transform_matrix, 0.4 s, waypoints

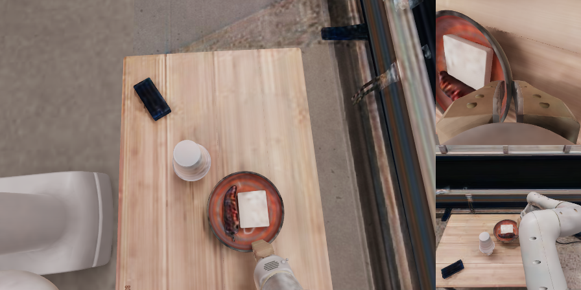R 684 -130 76, -10 41 -91, 19 -89 -42, 9. Camera 589 -23 810, 3 23 -97, 99 -10 0
matrix: 0.977 0.189 -0.097 0.684 0.212 -0.889 0.405 -0.130 -0.009 -0.417 -0.909 0.076; gripper: 0.009

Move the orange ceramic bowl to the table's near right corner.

matrix: 0.978 0.190 -0.085 0.670 0.209 -0.887 0.412 -0.141 0.003 -0.421 -0.907 0.104; gripper: 0.000
